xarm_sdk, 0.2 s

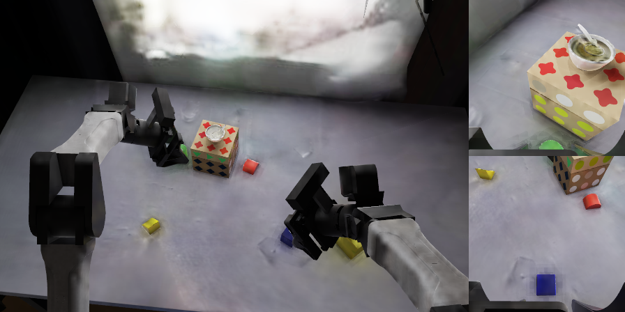R 365 -88 60, 30 60 -75, 90 -44 0, 59. L 549 221 15, 36 -76 -54, -89 -45 3, 54. Camera -4 2 834, 57 9 -82, 17 -99 1
right.set_servo_cartesian([364.6, -87.9, 60.0, 179.7, -41.8, 64.0])
right.set_gripper_position(677)
left.set_servo_cartesian([548.6, 221.0, 14.9, 177.3, -57.1, -61.1])
left.set_gripper_position(618)

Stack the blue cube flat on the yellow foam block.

right.set_servo_cartesian([369.3, -75.1, 35.6, 181.1, -40.7, 63.1])
left.set_servo_cartesian([550.1, 221.8, 21.2, 178.7, -57.4, -62.3])
left.set_gripper_position(608)
